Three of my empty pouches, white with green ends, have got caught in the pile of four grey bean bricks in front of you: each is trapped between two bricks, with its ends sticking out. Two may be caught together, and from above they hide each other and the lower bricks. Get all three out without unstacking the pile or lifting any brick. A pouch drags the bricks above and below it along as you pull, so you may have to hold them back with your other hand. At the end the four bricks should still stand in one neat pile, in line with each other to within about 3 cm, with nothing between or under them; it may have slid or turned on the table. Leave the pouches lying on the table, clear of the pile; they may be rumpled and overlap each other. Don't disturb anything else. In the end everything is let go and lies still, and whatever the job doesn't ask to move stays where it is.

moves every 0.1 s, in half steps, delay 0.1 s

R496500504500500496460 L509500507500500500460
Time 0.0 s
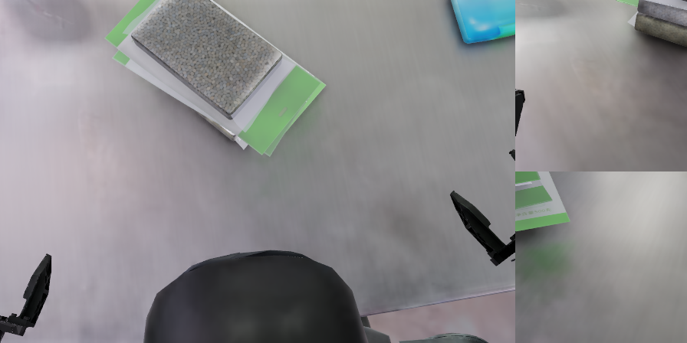C578 R563630277447527580583501555082e566631203 L429633254524526593597495477082e455642194

R491502507501498492460 L521500514500500500460
R487502509501498488460 L528500519500502500460
R487502511501496486474 L530500519500502500471e507494487
R485502511503496484486 L530500519500502500483e506492482
R485502511503496484500 L536498519500504498494
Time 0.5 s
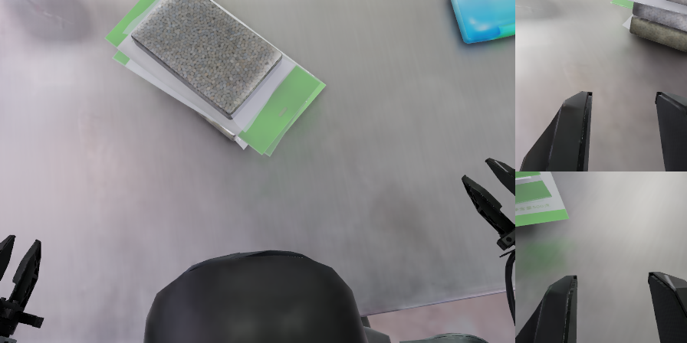C578 R561630278447530579582496556027e566631203 L433633256524527593597494477023e456642194

R485502511501496486500 L534496523
R489502509501498490500 L529500517
R489502509501498488500 L529500517
R489502509503498488500 L529498517500504498500
R487502511503496486500 L532498519
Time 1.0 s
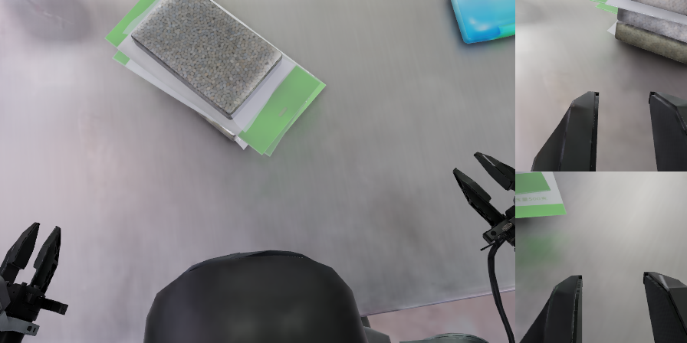C578 R559631280448533579581488558024e567631204 L439633260525526593597494476020e458642193

R485502511503496486500e512490499 L532500519e505498494
R485502511501496486500e514488499 L534500519500502498500e505496492
R483502509501494486500 L536500519
R483502511503494486500 L536496519502504498500
R487502509503496488500 L533496515502506496500
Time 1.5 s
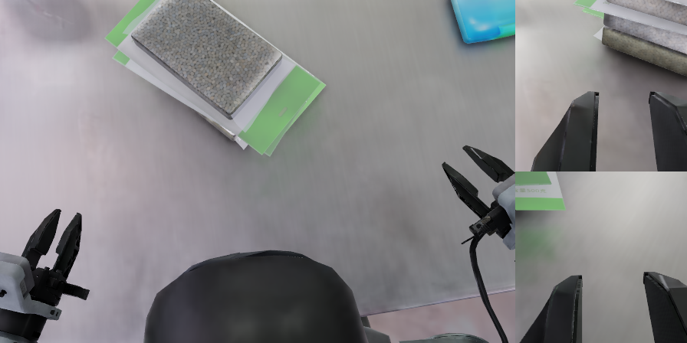C578 R556631282450537578578480560024e568630204 L445634264525527593597492476020e458641192

R489502509503496488500 L533492517505506494500
R487502509503496488500 L533494517505504494500
R485502511505496486500 L537494517502504496500e469456465
R485502511505496486500 L538492520505504494500e463454470
R485502509505496486500e514486501 L538490520505504492500
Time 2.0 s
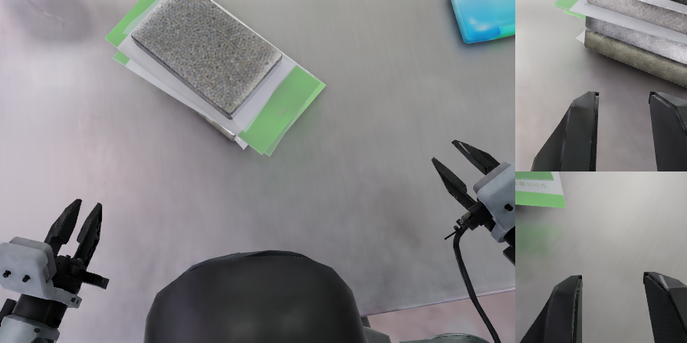C578 R553632284451539578574473561024e569630205 L451634267527527592596491474020e454635185

R485502509503494486500e516484501 L536490521505500490500
R483500509503494488500 L534494519503500492500e458462496
R485500509505496490500 L531494515503502494500
R487502509505496490500 L527492512503500490500
R487504509505496488500 L529492513501500488500
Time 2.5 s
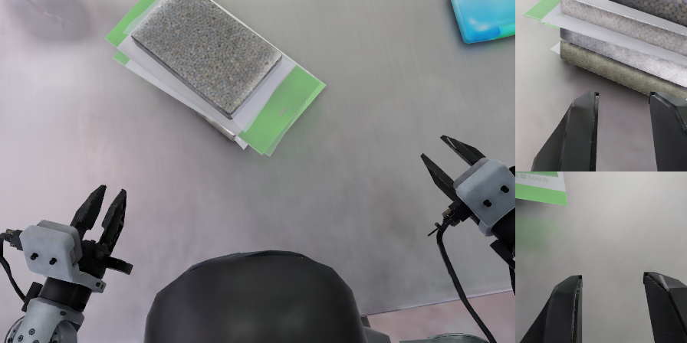C578 R551633285452542577570465563024e572628206 L457634271529525592596487473020e445626184

R485502511505494486500 L535494513501502486500
R483502511505494484500e516486505 L535492513501500486500
R483502511507494485500e516484505 L533492513501500486500e464478525
R481502508507494487500 L535492513501500486500
R485502509507496489500 L529492513501498486500
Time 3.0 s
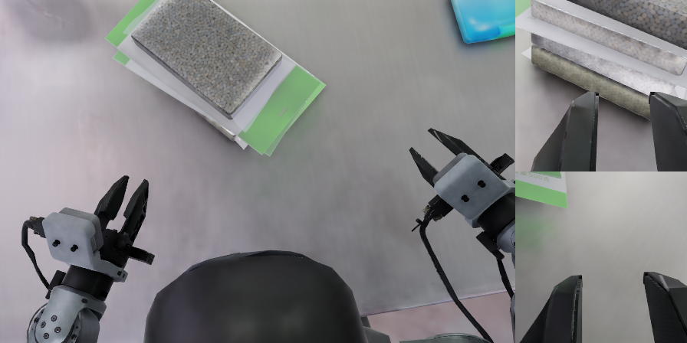C578 R548634288452543577564457564024e574626208 L464633274532524592594480473020e436621188

R479504510509492485500 L531494509500500482500
R475506514512490481500 L532494507498498478500e479494530
R470506515514488479500 L532492507496498474500
R473506512512490481500 L530496505496500478500
R473506512514490481500e513488513 L522494504494496475500
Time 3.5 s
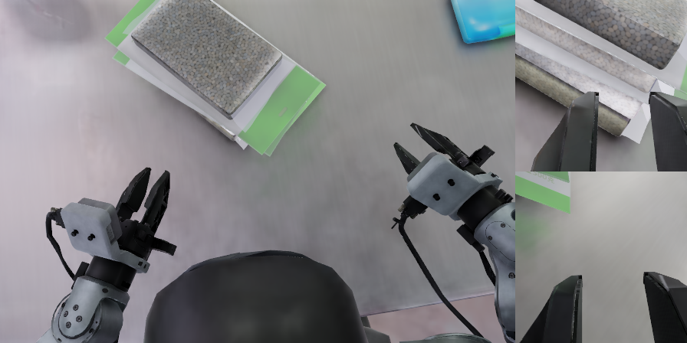C578 R543636290453544577555446564024e575625210 L471632276534521592591468474020e431619195

R471506511518490480500e513488513 L520496502494496475500
R467506511520488480500 L520496500492496475500
R475506510515490485500 L514494501494496477500e485488533
R475506510517488486500 L516496501492496479500
R475508510520488484500 L514498503490492475500
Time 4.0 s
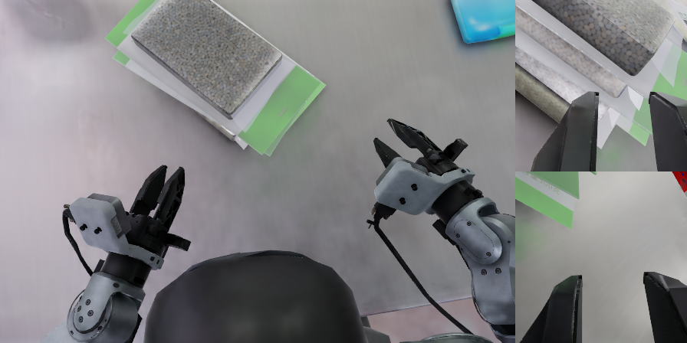C578 R538638292453541578542433561024e577624213 L475632277535520592585453477020e427617203

R469510509522486482500 L518498502488494473500
R477506508517490486500 L512502497488496481500e488486549
R475506506519490488500 L512504501486494481500e491492553
R473506506523488486500 L514510505484490478500
R478504504517488489500 L514508499484492480500
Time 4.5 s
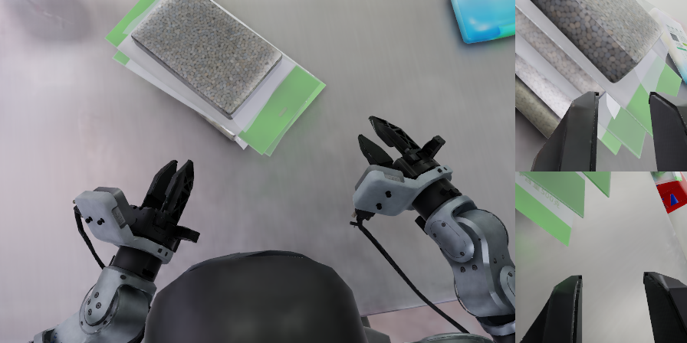C578 R533640294450536579530422555024e577625215 L478631279535519592577439483020e425615215

R480504504517488489500 L512508499483494484500e501498556
R478504504521488490500 L516502505483492484500e505496575
R472508503527484488500 L519510508478490480500
R472510501527484488500 L522522504474490480500
R474508502525484490500 L519514514480488482500
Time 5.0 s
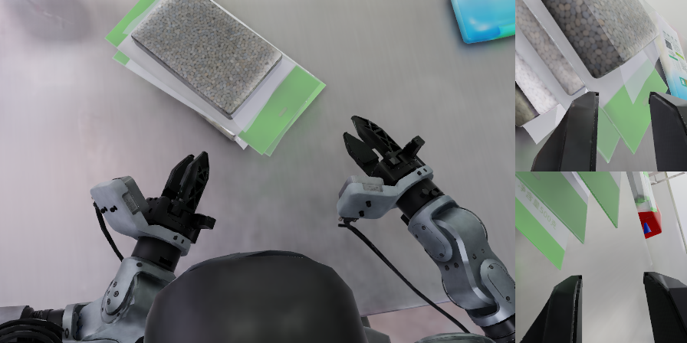C578 R528642295446528579520413545024e577626217 L482632281532525591568427496020e427618228

R476506500525484490500 L520504520485488485500
R476506500523484492500 L518498528489488485500
R478504500521484494500 L514494525491488487500
R482504500519486494500 L516494526491488489500
R484504499519486494500 L518494528493488491500
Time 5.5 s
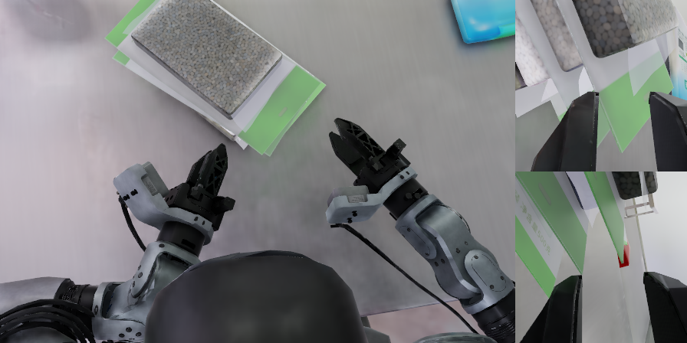C578 R524644296439519577510406532024e577627220 L488635284529534589559420512020e433626236

R484502499518486496500 L517494530493488491500
R482502498518484496500 L517496530493488489500
R486502501514486497500 L514494527495490491500
R488502501514488495500 L514494527495490491500
R488500501514488497500 L513492529495488493500e534516519
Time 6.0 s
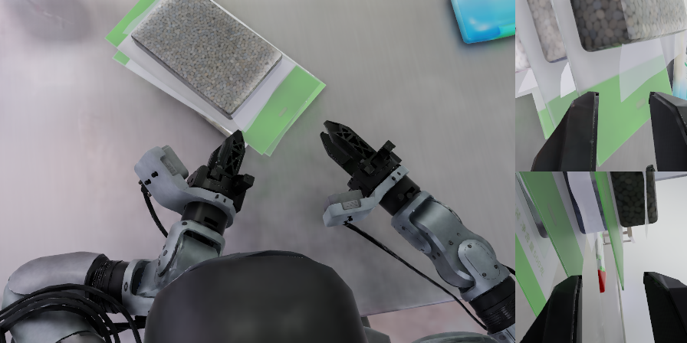C578 R521645296432512572505402521024e577627223 L493637289525541588552418523020e441631243

R488500499514486497500 L517492530495488491500e541518518
R488500499512486497500 L515492530497488494500
R490500499512488497500 L511492529497490494500
R490500501510490497500 L514490527497492494500
R494498501508492499500 L508490521498494496500
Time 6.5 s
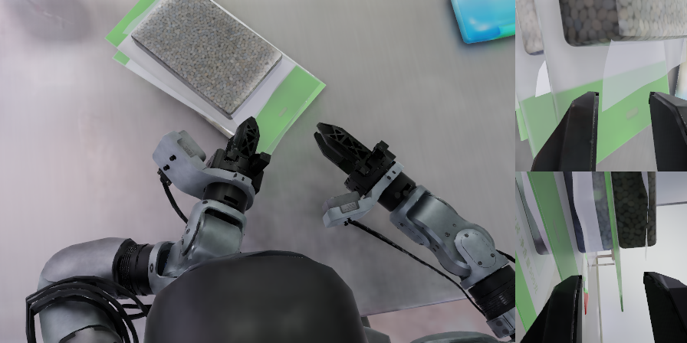C578 R518646296426508567502401514024e577628226 L497638293521546586546418533020e448634246

R494496501508492499500 L506490519500494496500
R496496502508494499500 L506488519500492496500
R494496501508494499500 L510486521500492496500
R496496502506494499500 L510486521500494496500e524506506
R496494504506492499500 L506488519502494496500e520506504
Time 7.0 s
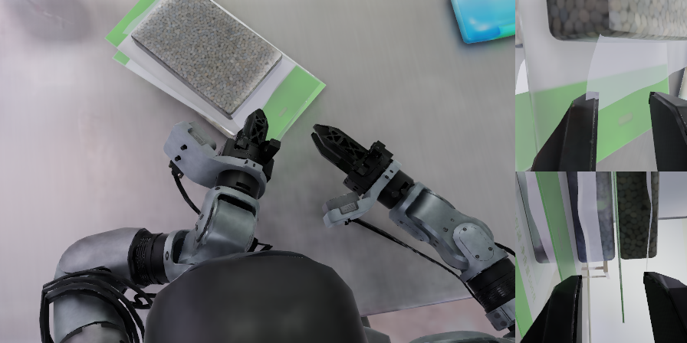C578 R517647295423506564500400510024e576628227 L499639296519550585543418538020e452634249

R496494504506494499500 L507488517502496496500
R496496504506494499500 L507486517502496496500
R496496502506496499500 L507484517
R496494502506494501500 L507484517502496496500
R496494502506496501500 L507486517
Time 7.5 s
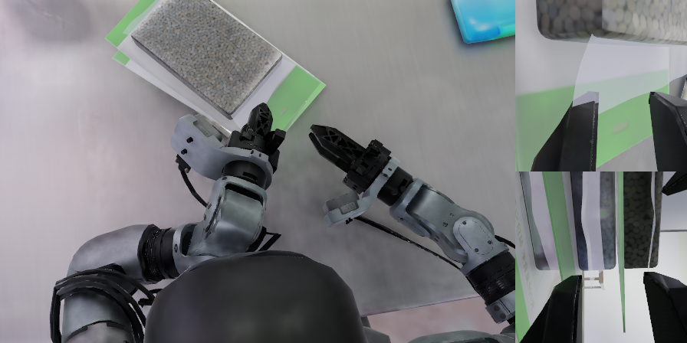C578 R517647296421506561498400507024e576628229 L501640298518552584541419542020e455635249

R496494504506494501500 L509484515502496496500
R498494504506496499500 L507486515502496496500
R496494504506494499500 L509484515502496496500e520504504
R498494504506496499500 L507486517502494496500e520504502
R498494504506496501500 L507486517502494498500
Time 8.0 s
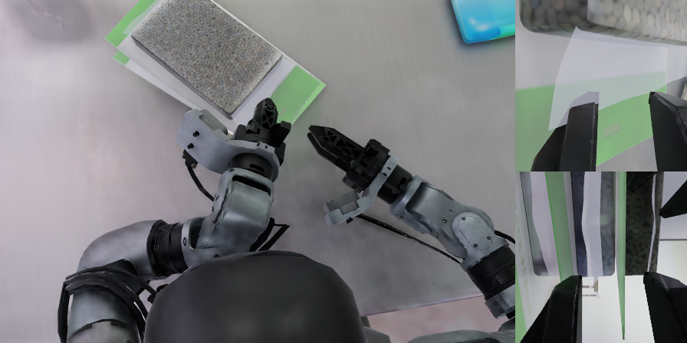C578 R516647296419505558497400504024e576628230 L502640300517554583538419545020e458636250

R498494504506496501500 L503484516504494498500
R498492504 L503482512
R498494502 L501482510506498499500
L501482508506500499500
L501480508506500499500
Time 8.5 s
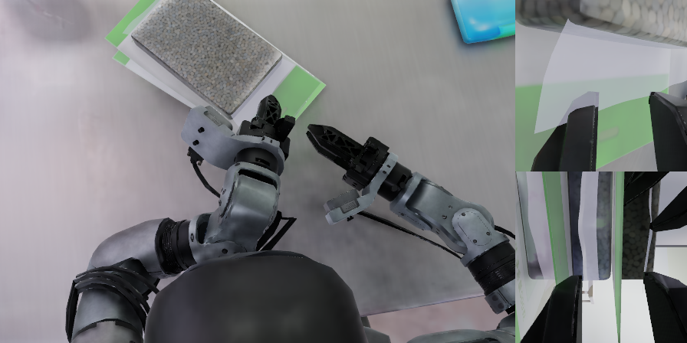C578 R516647296418504557497400502024e576628232 L503641301515555582537420547020e460636250

L501480508506500499500
L501486506
L500492502
L500496502
L500496500
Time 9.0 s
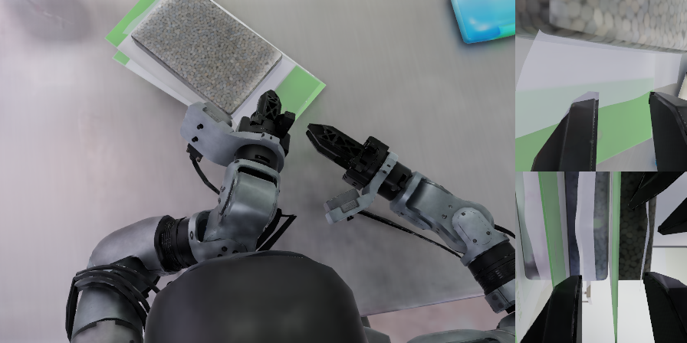C578 R515646296418503557497400502024e576628232 L503639302515553583536419545020e460636251

hold
hold
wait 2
R491500505 L499500506
R485500511 L499500510498500502500
R479502512 L497504512
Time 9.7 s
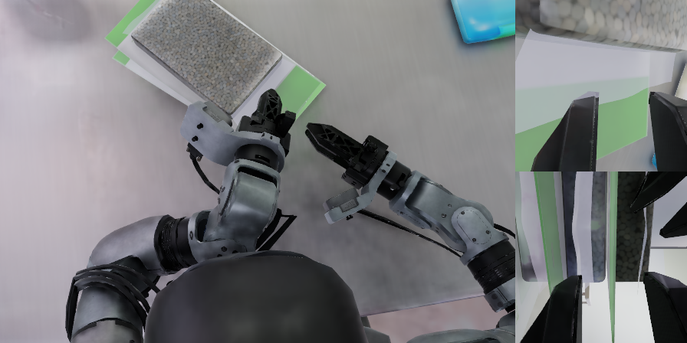C578 R515646296417503556498400501024e576628232 L503638302516553584536418545020e460635251

R481506512 L497506512494500503500
R483506511 L497506510
R485506511 L495506510
R487506509 L497506508
R489504509 L495506508498498502500
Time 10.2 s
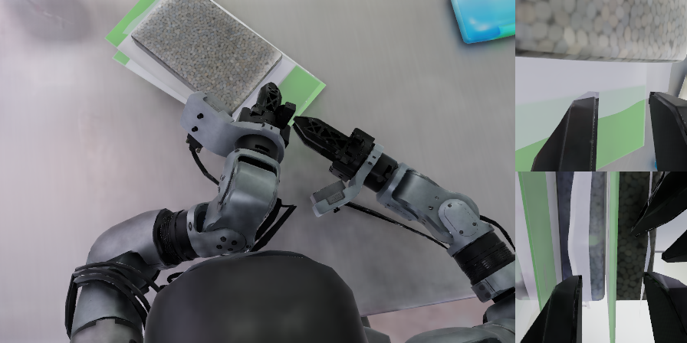C578 R511646299417503556497400501024e574630235 L503638304515554582538420546020e460634252

R489504507 L497504508496498504500
R489502507 L497504508
R489504507 L497504506
R489502507 L497506506
R489504507 L497504506
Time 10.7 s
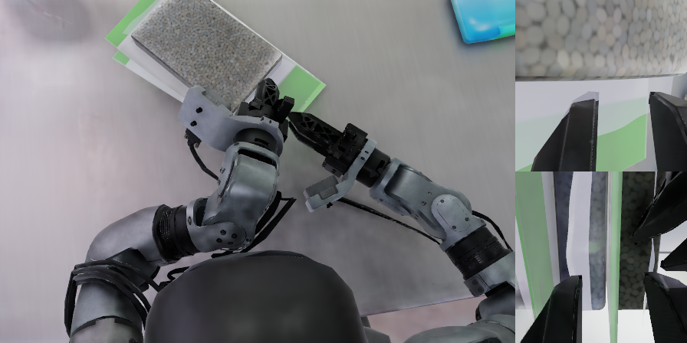C578 R508646300417503556497400501024e572631236 L502639306514556582538421548020e460633253

R489502505 L499504506498500502500
R489502507 L499504506
R489502507 L497504508
R487502507 L497504506496500502500
R489504505 L497502506
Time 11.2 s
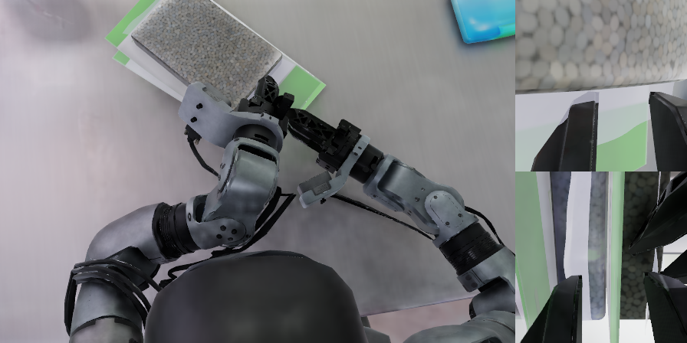C578 R506646301417503556497400501024e571632238 L502639307514556581539421548020e461633253

R489502505 L497502506
R489502505 L497504506
R492502503 L498504504
R496502502 L498502504
hold
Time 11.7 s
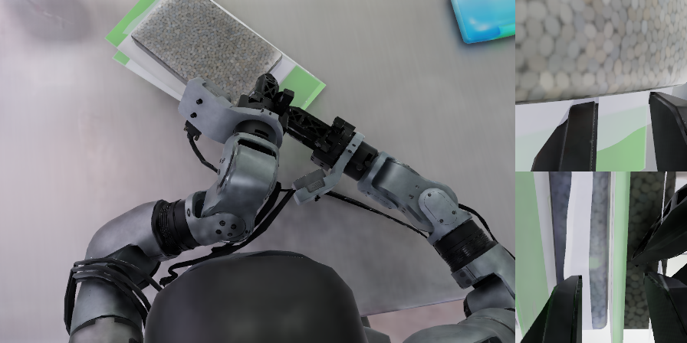C578 R505646302417503556497400501024e570633239 L502639308514557581540422549020e461633254

hold
hold
hold
hold
R500500502500500500476 L500504500
